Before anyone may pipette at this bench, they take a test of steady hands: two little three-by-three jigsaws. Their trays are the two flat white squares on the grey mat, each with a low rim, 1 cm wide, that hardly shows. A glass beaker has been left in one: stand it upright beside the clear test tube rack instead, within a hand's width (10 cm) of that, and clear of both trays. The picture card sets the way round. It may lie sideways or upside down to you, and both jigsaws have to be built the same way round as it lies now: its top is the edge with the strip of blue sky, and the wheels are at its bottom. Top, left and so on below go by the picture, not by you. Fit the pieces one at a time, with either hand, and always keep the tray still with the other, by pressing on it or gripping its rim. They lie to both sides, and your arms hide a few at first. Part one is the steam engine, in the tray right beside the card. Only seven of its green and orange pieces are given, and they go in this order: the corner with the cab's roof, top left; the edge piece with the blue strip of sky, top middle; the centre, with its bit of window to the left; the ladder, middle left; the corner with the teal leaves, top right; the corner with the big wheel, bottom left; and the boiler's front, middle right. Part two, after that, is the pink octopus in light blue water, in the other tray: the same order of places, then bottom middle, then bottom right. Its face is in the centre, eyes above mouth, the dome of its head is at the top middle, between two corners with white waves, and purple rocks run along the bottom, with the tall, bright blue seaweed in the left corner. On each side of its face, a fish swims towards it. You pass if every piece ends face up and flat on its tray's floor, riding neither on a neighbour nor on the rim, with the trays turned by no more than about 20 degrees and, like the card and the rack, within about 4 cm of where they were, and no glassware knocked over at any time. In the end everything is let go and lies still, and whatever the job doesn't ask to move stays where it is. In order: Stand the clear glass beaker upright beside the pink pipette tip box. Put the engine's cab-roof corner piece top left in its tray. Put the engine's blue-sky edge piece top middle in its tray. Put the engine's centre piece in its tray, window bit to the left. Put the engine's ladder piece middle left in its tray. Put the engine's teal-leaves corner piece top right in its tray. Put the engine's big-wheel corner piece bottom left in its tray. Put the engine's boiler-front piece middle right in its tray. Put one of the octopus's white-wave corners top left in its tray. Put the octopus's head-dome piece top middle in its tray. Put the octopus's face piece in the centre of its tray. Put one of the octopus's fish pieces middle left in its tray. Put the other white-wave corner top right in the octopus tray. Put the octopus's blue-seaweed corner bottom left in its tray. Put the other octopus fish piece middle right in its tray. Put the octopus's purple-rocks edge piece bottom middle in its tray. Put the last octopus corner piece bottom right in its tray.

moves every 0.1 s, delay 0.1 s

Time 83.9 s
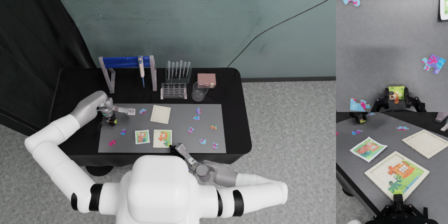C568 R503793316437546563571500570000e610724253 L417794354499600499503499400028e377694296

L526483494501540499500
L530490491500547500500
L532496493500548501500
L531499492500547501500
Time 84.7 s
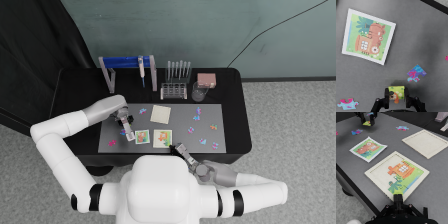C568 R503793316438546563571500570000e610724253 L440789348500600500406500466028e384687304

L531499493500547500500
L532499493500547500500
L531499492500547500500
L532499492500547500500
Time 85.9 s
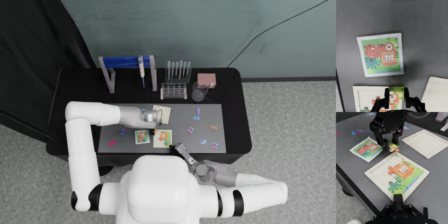C568 R503793316438546563571500570000e610724253 L478790337501600500499500600028e415679319

L512513498
L504509499
L502503499
hold
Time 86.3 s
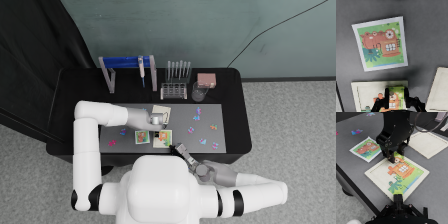C568 R503793316438546563571500570000e610724253 L483794336500600500502500600028e422681320

hold
L501501500
L501503499
L501502498
hold
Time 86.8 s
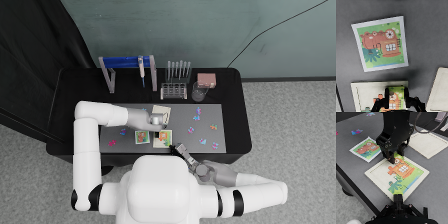C568 R503793316438546563571500570000e610724253 L483794335500600500502500600028e422681320

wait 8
L499499500
L499499500
hold
L500500501
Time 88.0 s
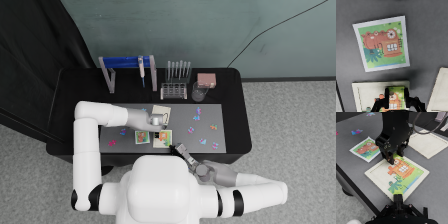C568 R503793316438546563571500570000e610724253 L483794335500600500502500600028e421681320

Le504495500
Le504495500
hold
hold
hold
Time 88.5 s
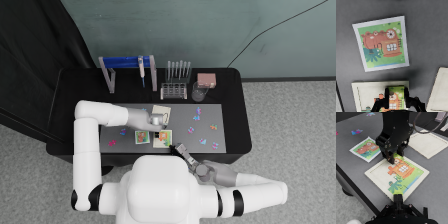C568 R503793316438546563571500570000e610724253 L483794335500600500502500600028e422680321

hold
hold
hold
hold
hold
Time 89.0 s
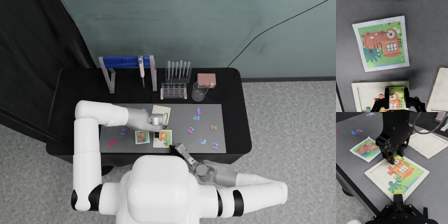C568 R503793316438546563571500570000e610724253 L483794335500600500502500600028e422680321

L500500500500500500514
L500500500500500500509
L500500500500500500505
hold
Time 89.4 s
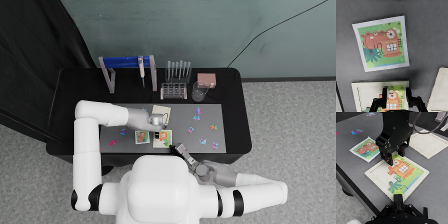C568 R503793316438546563571500570000e610724253 L483794335500600500502500600037e422680321

hold
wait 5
R504492501501498496500 L500493499501494499500
R506483502503496492500 L500486498502487498500
R515476509511487480500 L500484494504472493464
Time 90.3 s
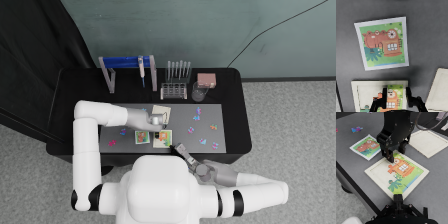C568 R504793316439549562570497572000e611722253 L483792336501600502496498600036e420681320

R520472514518479470500 L500486491505460489464e459514489
R525478518520475467540 L497489487504452486477e458511485
R523486517519473468540 L494489490504448485500e458512483
R525492517518472469533 L491492488501447484500e457519479
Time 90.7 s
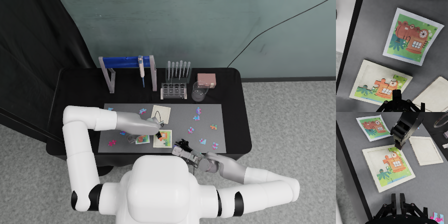C568 R513787319445563555534457584018e615712255 L484787334513598512446497584000e407686317

R524493517517470469513 L493496486499455484500
R524494517515469470500 L498499488499458482500
R524494518514468471500 L498500487498458480500
R525495518513466472500 L497501487495459479500
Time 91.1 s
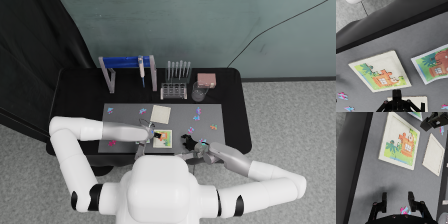C568 R524787324454576545471439574040e617704258 L483785331525593526406516531000e392695308

R526495517512464473500 L497501487494460478500
R526495517511463475500 L498501488493461476500
R526496517509463476500 L498502487492462475500e477531461
R526496517508461477500 L497502489491462474500e479530458
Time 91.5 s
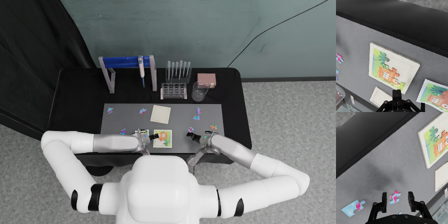C568 R535787328465587534419453535040e617701261 L482785328537586536416547474000e381705297

R524496517507460478500e495503512 L497502487489463473500
R524496517505459479500e494505514 L496502488488465472500
R522497516503459481500 L496502489488466471500
R524496516502458483500 L494503489486467470500
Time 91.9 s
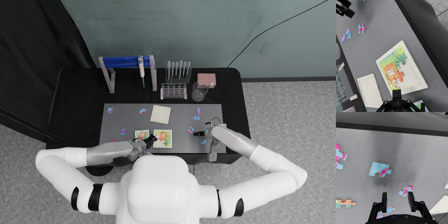C568 R546787333477595522404483476040e615701267 L482784325548575546465564432000e374715280

R524496516500457483500 L495503488485468469500
R525496515498457484500 L494502489485469468500
R525497514497454485500 L495503489484471468500
R533497514494448483500e483451537 L493505490482473467500
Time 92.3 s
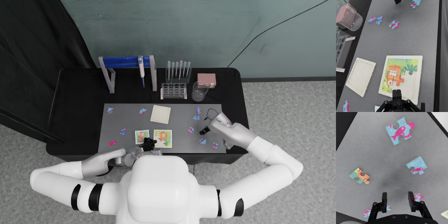C568 R554787339486598513428499430040e612699275 L481784321558561554529547417000e370720264

R541497515492441481500e475438543 L494504490482475466500
R553502517493452482500e477446536 L492509490486481473500
R562506519495471485500e482461523 L493513488489486480500
R540508516499493492500 L494515491494493490500
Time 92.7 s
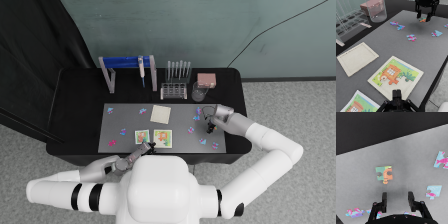C568 R565789344496600501478500402040e606686286 L480785317564548560566506425000e369720254

R511511505 L497515494498498498500
R501507500 L499508498
R500504498e497496503 L501503499
R498501499e497495503 L500500500e501502495
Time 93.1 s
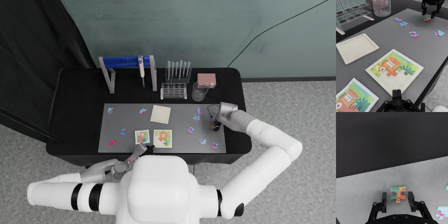C568 R572792346500600500481500402040e604683288 L478790315563547561569500428000e369721252

hold
hold
hold
hold
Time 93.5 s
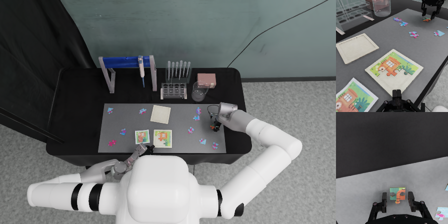C568 R572792346501600500481500402040e603681289 L479790315564547561569500428000e370722251

hold
Re493488505
Re488480509
R503499500
R503500500
hold
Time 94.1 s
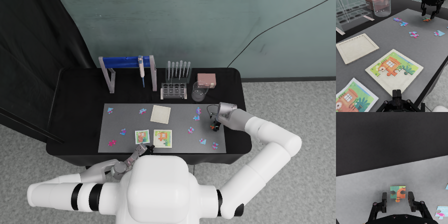C568 R572792347501600500482501402040e601678291 L478790315564547561569500428000e370722251

hold
hold
hold
hold
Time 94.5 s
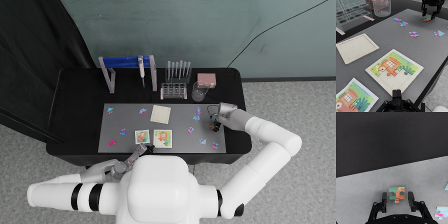C568 R572792346500600500482500402040e601677291 L478790315564547561569500428000e370722251

hold
hold
hold
R499505500500500500495 L502504501
R499511499500501500495 L503508503
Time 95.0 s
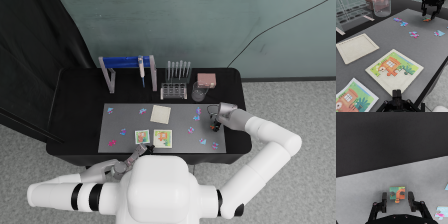C568 R572792346501600500482500402040e601677292 L479790315564547561569500428000e370722251

R499511498 L502509503
R499508498 L502507503
R499505500 L502505503
R499504499e503507498 L502504502
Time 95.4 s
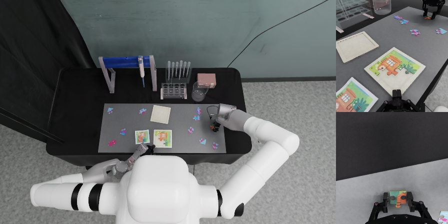C568 R572796346501600500481500402036e600679293 L479793317563547561569500428000e371724251

R498502499500500501486e503506498 L500503500
R499502498499500501486 L500503499
R500501499499500500491 L499503499
R501500499500500500495 L499503499
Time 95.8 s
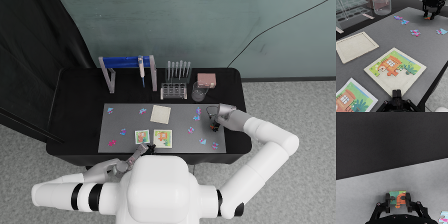C568 R572796347500600500481500402028e601680292 L480793317564547561569500428000e372725252

R500500498500500500494 L499503499
R500500498500500500494 L499503499
R500500499500500500505 L499503499
L499503499
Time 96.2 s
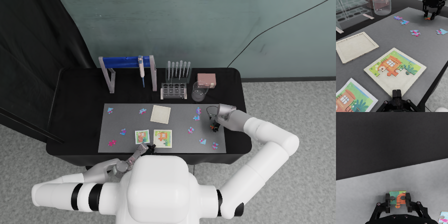C568 R572796346500600500481500402028e601680292 L480793317564546561569500428000e372725252

L499503499
L499502499
L499502499
L499502499
L499502499
L499502499
L499502499
L499502499
L499502499
R495493498500501500500 L500501500
R489485496500503500500 L500500500
R469487490500515500500
R452491486500526500500
R442498479500528501500
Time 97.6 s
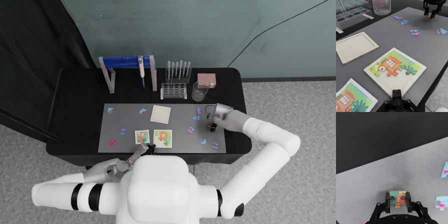C568 R565792344501600501464501407028e601681292 L480794317564547561569500428000e372725252

R441501479500528502500
R442502476499529502500
R441502477499531501500
R435501473498535500500e466496529
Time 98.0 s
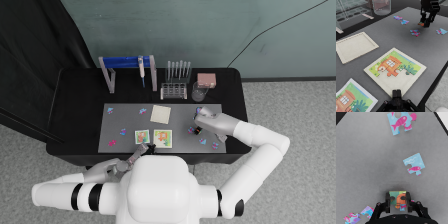C568 R545792338500600502433501426028e599692294 L480794317564547561569500428000e372725252

R430500469497540499500e456489535
R432500465497544496500e450490536
R434500464496546494500e446496534
R437500463496543495500e445501530
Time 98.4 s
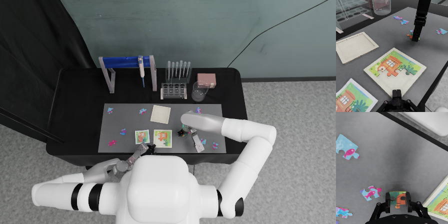C568 R521792332496600502408497462028e589692303 L480794317564547561569500428000e372725252

R440500468497536497500e448505523
R450501478499517499500
R455502483500504500500
R470506489
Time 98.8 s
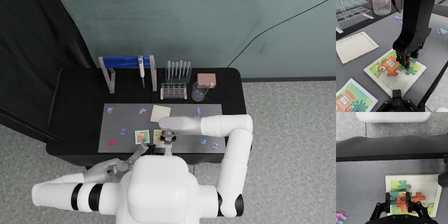C568 R499792322500600500400500501028e571693312 L480794317564547561569500428000e372725252

R483509493e478494505
R495507498e487490503
R500501501
R500500501
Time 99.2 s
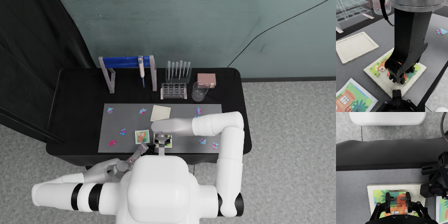C568 R493794320500600500400500501028e563692314 L480794317564547561569500428000e372725252

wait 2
R500501499
R500503498500499500500
R500503498
R500501498e496496501
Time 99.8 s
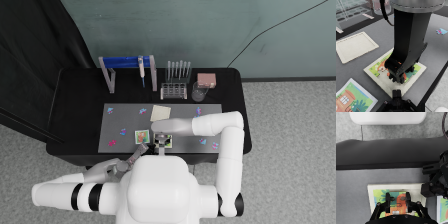C568 R493794320500600500400500501028e563692314 L480794317564547561569500428000e372725252

R500501498e497496501
hold
hold
hold
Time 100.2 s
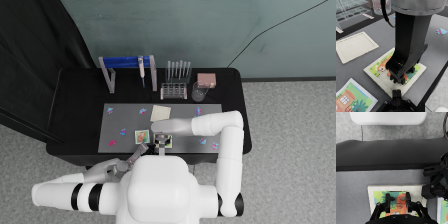C568 R493795319500600500400500501028e562691314 L480794317564547561569500428000e372725252

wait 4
R499499500
R499498500
hold
R499500500e495493501
Re495493501
R501500502
hold
hold
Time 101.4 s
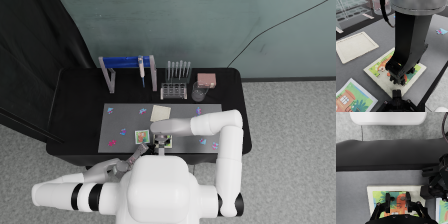C568 R492794319500600500400500500028e561689315 L480794317564547561569500428000e372725252

hold
hold
hold
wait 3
R500500500500500500514
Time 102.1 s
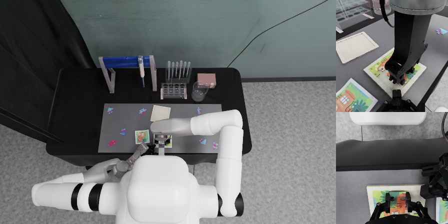C568 R492794319500600500400500501028e561689315 L480794317564547561569500428000e372725252

R500500500500500500509
R500500500500500500505
R500500500
hold
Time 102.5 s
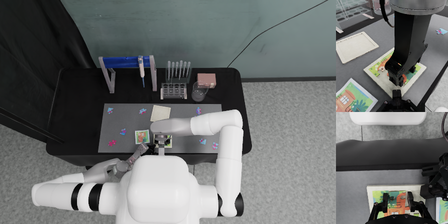C568 R492794319500600500400500501037e561689315 L480794317564547561569500428000e372725252

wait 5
R500499500
R500497500
R501498500500500500464
R501499501500500500464
R502499502500500500476e499493500
R503499504e499492500
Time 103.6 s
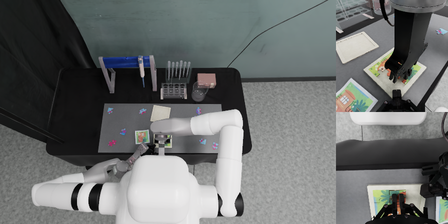C568 R492794320500600500400500501002e561688315 L480794317564547561569500428000e372725252

R503499505
R502500503
R501503501
R501506500
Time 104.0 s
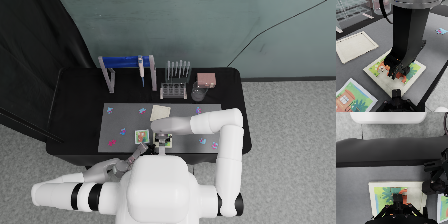C568 R493794321500600500400500501000e560687315 L480794317564547561569500428000e372725252

R501507500
R500506499
R500504499
R500502498
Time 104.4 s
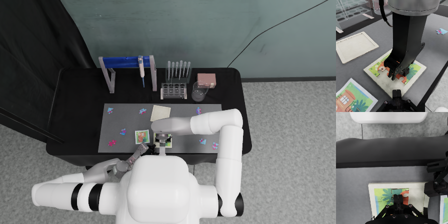C568 R493796321500600500400500501000e560688315 L480794317564547561569500428000e372725252

R501502498499498500500
R501501498499496500500
R501501499500501500500
R501501499500507500500
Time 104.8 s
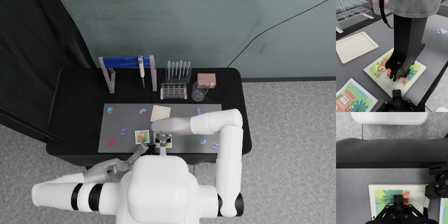C568 R494796321500600500400500499000e560688315 L480794317564547561569500428000e372725252

R501500498500504500500
R500500498500498500500
hold
hold
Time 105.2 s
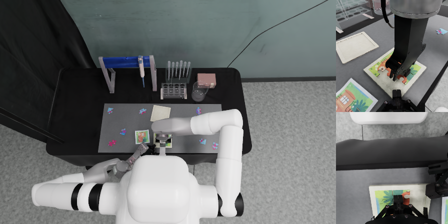C568 R494796321500600500400500502000e560688315 L480794317564547561569500428000e372725252

hold
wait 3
R500492502501505502500 L496491502500501502500
R500483504503510503500 L492482503500501503500
R501478511507525509500 L475475511499504511500
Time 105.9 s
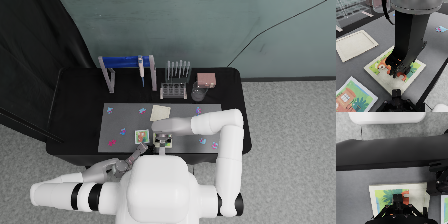C568 R494794321499600501400499506000e563688314 L478793316563550560569501427000e370722252

R502478516510538515500 L460472519498508518500
R505484516508542518500 L450477528499510521540
R504490513506541520500 L448485530499511522540
R504496513504541522500 L448491533498513523540
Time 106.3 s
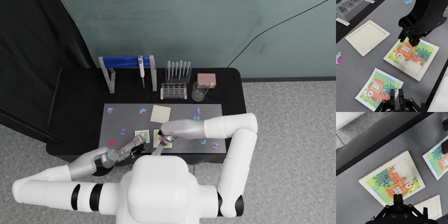C568 R494787329483596520419475553000e576690309 L461788322553569549557513419018e363708256

R504498512502540524500 L450490536497514522523
R505501512499538526500 L451491541496514521511
R505503511498537528500 L453491543496515521500
R507504512496537530500 L457491546495516519500
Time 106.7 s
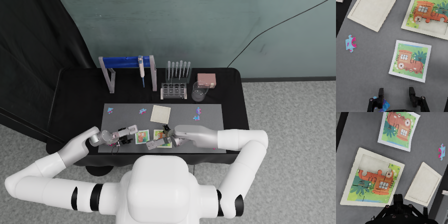C568 R495784336467585540473451583000e591708297 L440788333536588532532521408050e362703261

R507505510494535532500 L460492546493516518500
R508505513493533534500 L462493549492517518500
R508506512491531535500 L466493550491518517500
R510508514490529536500 L468493552489519516500
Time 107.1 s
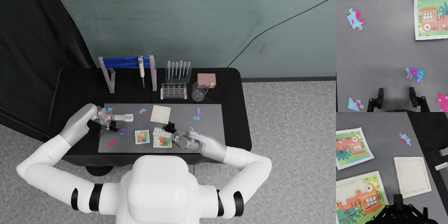C568 R495783342451567556538458583000e599727276 L422788350515598513504513401051e368706276

R510508515489527537500 L469493553489519515500
R511514516491520528500 L475500549495510508500
R510519517493513520500 L479507543500503503500
R505519511496506510500 L489512524e514493519
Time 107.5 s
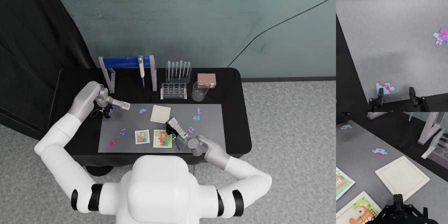C568 R497785349444548567574494567000e600735263 L409788368500600500484500401051e380705295

R505518506498502502500 L499511512e509491513
R501510502 L500504505
R501506500 L503500503
R500502499 L505498503
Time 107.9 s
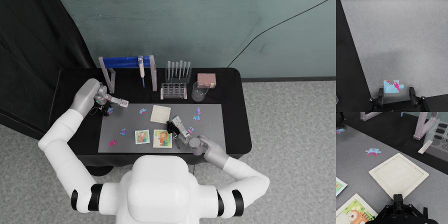C568 R499789352443547568577500564000e598737262 L406793372499600499485499401051e383704299

R501502499 L505498503
R501502499 L505497503
L505497503
L504498502
L503499501
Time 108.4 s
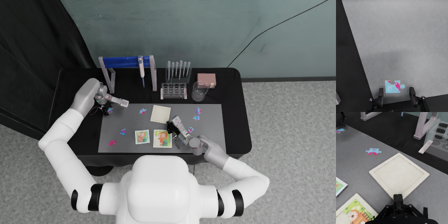C568 R499790352443547568577500564000e598737262 L407792372499600500484500401051e383704300

hold
hold
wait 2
R499504501 L500505501500500500495
R497508503 L500511501500500500495
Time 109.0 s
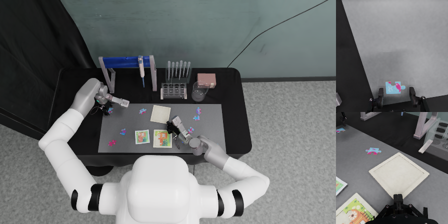C568 R499790352443547568577500564000e598737262 L408792373500600500483500401050e384704300

R496509503 L499511499
R496506503 L498509498
R497503504 L498505499e501492504
R497502503 L499504498e500490504
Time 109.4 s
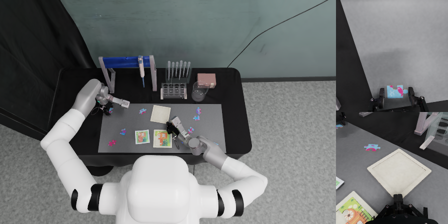C568 R498794352443547567577500564000e596738262 L408795373500600500483500401047e385704300

R498501502 L496501500500500501486
R498501501 L498501499500500500486
L499500499499500500490
L499500499499499500494
